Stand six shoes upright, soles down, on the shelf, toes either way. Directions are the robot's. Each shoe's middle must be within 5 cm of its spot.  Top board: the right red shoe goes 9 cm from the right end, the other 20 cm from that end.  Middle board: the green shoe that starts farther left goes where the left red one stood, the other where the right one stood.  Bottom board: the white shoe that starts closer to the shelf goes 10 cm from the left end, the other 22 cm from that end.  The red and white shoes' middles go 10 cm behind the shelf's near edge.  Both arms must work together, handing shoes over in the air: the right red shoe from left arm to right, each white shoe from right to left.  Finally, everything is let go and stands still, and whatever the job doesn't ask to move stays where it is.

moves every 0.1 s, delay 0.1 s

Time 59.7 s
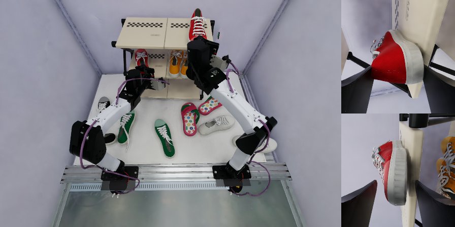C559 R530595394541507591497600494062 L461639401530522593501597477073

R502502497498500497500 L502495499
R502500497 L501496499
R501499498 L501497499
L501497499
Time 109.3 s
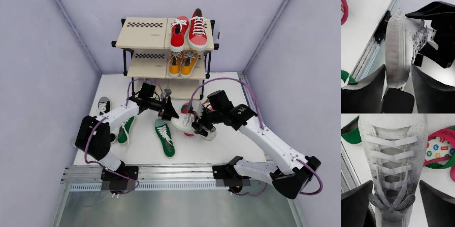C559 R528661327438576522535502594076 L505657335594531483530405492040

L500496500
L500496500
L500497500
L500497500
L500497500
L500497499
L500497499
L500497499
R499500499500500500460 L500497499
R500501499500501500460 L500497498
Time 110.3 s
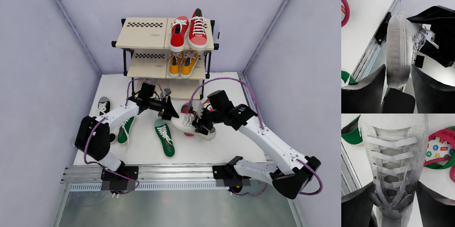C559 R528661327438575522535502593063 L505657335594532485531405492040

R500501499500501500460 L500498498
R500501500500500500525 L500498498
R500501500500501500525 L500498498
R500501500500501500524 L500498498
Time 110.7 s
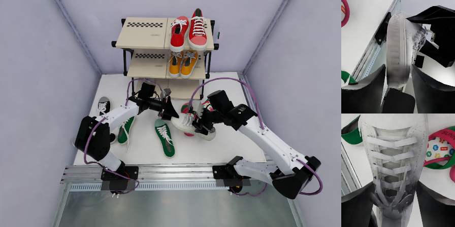C559 R528660327438575523536501593074 L505657335594532485531405492040

R502503497 L500498499
R504505495498500498500 L499498499
R505505495498500497500 L499498499
R505505496498500497500 L499498499
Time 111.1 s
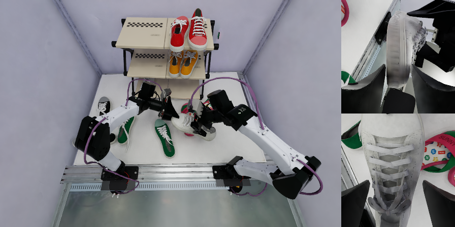C559 R527659328436573524536501593087 L505657335594532484531405491040

R515498488495499496500 L499498499
R524489479493497494500 L499498499
R522488481494497495500
R522474483497496498500
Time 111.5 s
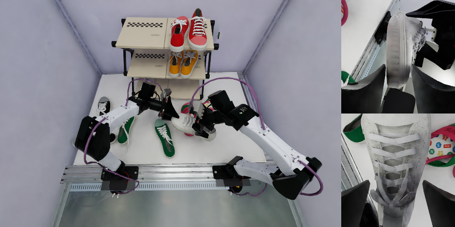C559 R531658324439577520536504593087 L505657335594531484530405491040

R522468483498496499500
R518472487498496500500
R515466488498498503500 L499500500500499501490
R512465488496498506500 L498500500500498501490
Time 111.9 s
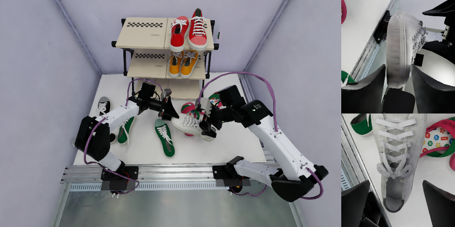C559 R536650322439577519535505594087 L505656334594530483529405491040

R509468490496499506500 L498500500
R508473497495503509500 L489501496499494501490
R507482502492506511500 L481504491498490502490
R506489505490507511500 L470505487497485503490
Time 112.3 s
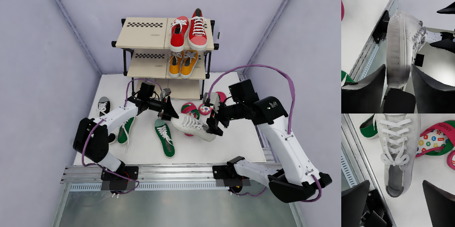C559 R540640321434572521540509591087 L503656331594530484529405492040

R502492504490506511500 L463502489499480504490
R497495500493502509500 L471502498500481504490
R496496499492502509500 L471505503500477504490
R496497500492503509500 L471509507499473505490
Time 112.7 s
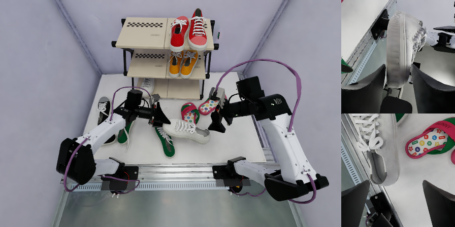C559 R541639323430568522544518588087 L493652324596528496528404495040

R497500501490504510500 L469513511498468505490
R497502501489505510500 L471509515499465505490
R495503502488505512500 L476506522499464504490
R492501503487505514500 L479508527499463504490
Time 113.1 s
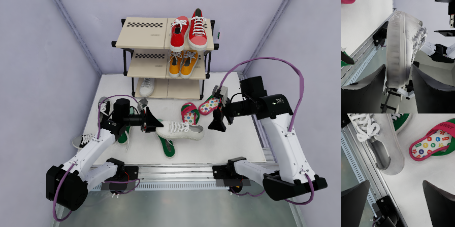C559 R541638323426564521547525585087 L485652321594529516529404501040

R491501506486507518500 L480510532498462503490
R492502509484509520500 L480509535499461503490
R493505511482511522500 L480507537500460502490
R494503511481511523500 L479504538502459502490
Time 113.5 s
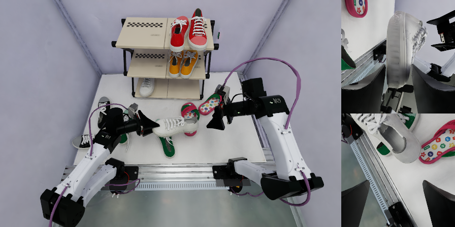C559 R540641324419555521550545574087 L480653323585530544528405511040

R494502511481511524500 L478503537502459501490
R495500510482511524500 L476502539503458501490
R496499510482511524500 L474502540503457501490
R497498510483511524500 L472502540503456501490
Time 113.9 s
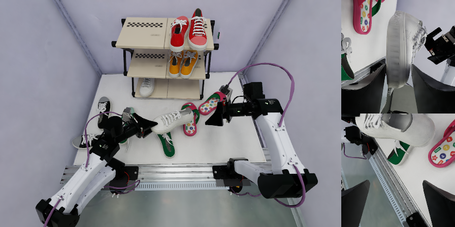C559 R540644327414545523549565558087 L478654324573529561525404516040

R499497510483511524500 L471501539504456500490
R501497510483510524500 L468499539505455499490
R503497510482510523500 L469498537506456498490
R505497510482509523500 L471496535506457497490
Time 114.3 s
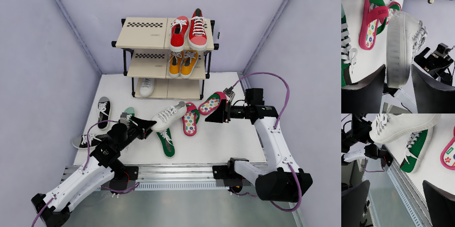C559 R540647329409532528541583538087 L476657327556531577522405522040

R507499509482509523500 L473494534507458496490
R509500507482509523500 L474492535508458495490
R510501506482509522500 L479494537508460496490
R511501505484508520500 L481495536508463497490
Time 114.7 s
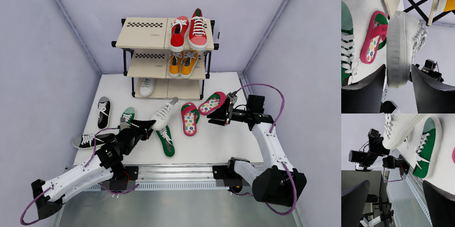C559 R542650331408518536524596512087 L475660331535532588517405528040

R509498504488506515500 L482491531509469497490
R507496503492504511500 L482486529510473496490
R505495502495502508500 L483481526511477495490
R505498501496501507500 L485481526510478495490
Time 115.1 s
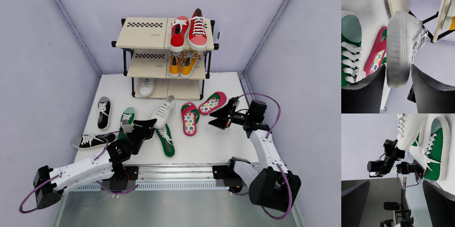C559 R544651332409512540513599500087 L475664335522534592515406531040

R505501501496501506500 L486485525509480497490
R505502501496501506500 L486486524509481498490
R505503500496502505500 L486484524509481498490
R504502500497501504500 L486482522510482497490
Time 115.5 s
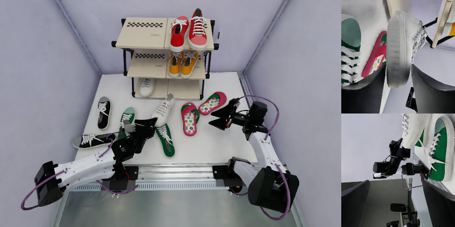C559 R545652333410509542508600496087 L476666337519534592515406532040

R504500500498501503500 L485480520510482497490
R503500500 L484478519510483497490
R502501499 L483478518510483498490
R502502499 L483479517509484498490
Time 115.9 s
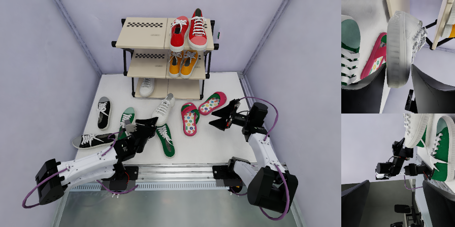C559 R545651333410508543505600493087 L476667338518534592514406532040

R502502499 L483479517509484498490
R502502499 L484479516509485498490
L484479514509486498490
L485482512508487499490
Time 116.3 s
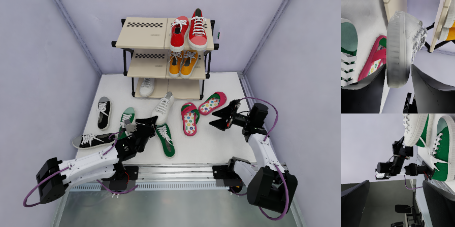C559 R546652332410507543505600493087 L476665340514531594511405529040

L485488509506489500490
L487495506503492502490
L489501503501494503490
L493503501500497503490
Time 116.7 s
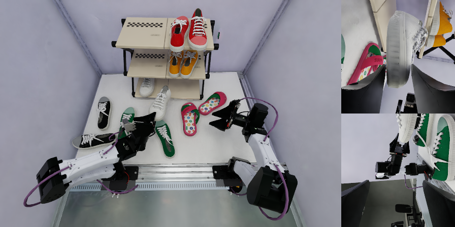C559 R546652332410507542504600493087 L473661342508525596506403525040

L497504499
L499504498
L500505498
L500505498
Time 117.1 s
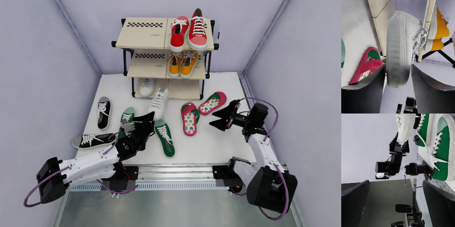C559 R546652332410507542504600493087 L472661343505525597506403524040

L501504498
L501504498
L501504498
L501503498
L501502499
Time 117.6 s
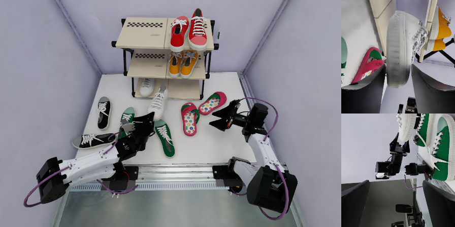C559 R546652332410507542504600493087 L472661343504525597508403525040

L501501499
L501501499
L501501499
L501501499
L501502499
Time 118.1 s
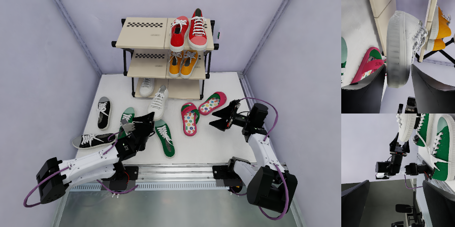C559 R546652332410507542504600493087 L472661343505525597507403525040

L501502499
L500502499
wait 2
L502499514503499494490
L504496528506499489490
L506504539505495490490
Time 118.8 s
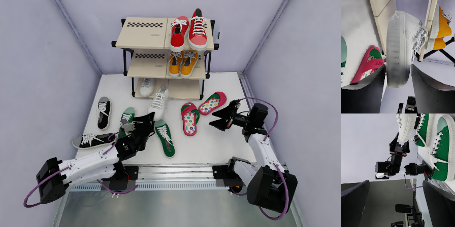C559 R546652332410507542504600493087 L472662345505525597505403525040

L508510542503493493490
L511507533503494494490
L517499535503493494490
L521488540506491493490
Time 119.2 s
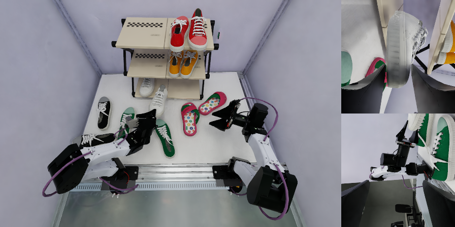C559 R546652332410507542504600493087 L473672353499529596507405529040

L520480538507490491490
L519482539507490491490
L516485540506490492490
L514487539506490493490
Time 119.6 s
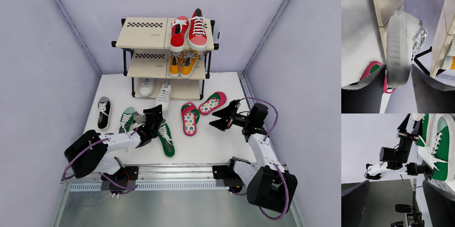C559 R546652332410507542504600493087 L481673364495529596506405529040

L509491543506492494490
L503493545506494494490
L499492541506495494490
L501493544505497495490
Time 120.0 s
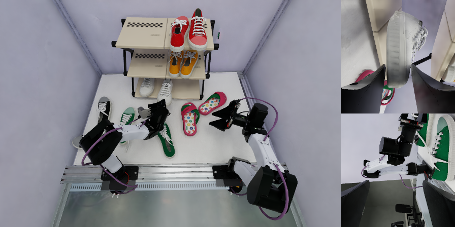C559 R546652332410507542504600493087 L484675374490529595503404529040

L505494544505499495490
L507493540505500495490
L506495540505500496490
L504496537505500496490
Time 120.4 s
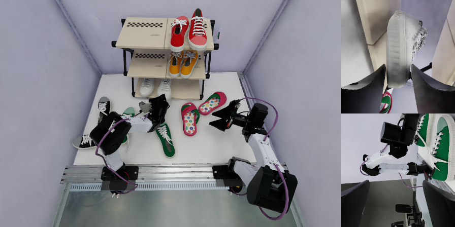C559 R546652332410507542504600493087 L484678385488529595502404529040

L505495537505500496490
L505493530505500496490
L503495525505500496490
L503496521504500497490
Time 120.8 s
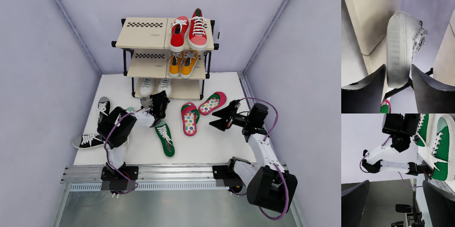C559 R546652332410507542504600493087 L484680393488528595501404528040

L503497521504500497490
L502497520504500497490
L501497517504500497490
L500499514503500498490
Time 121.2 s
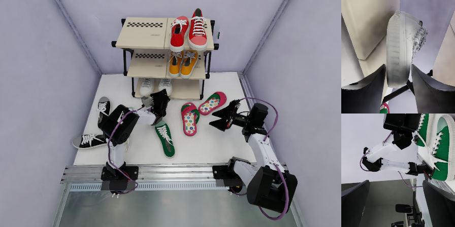C559 R546652332410507542504600493087 L485681398488526596500404526040

L500501512503500498490
L500502512
L500504511
L500503510
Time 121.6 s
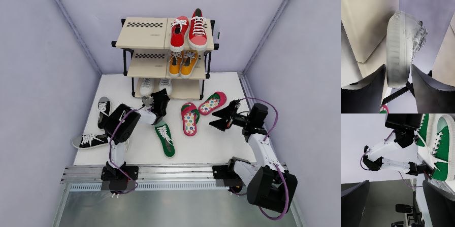C559 R546652332410507542504600493087 L485682399488525596499403525040

L499501508
L499501507500500500514
L499500507500500500508
L499500507500500500508
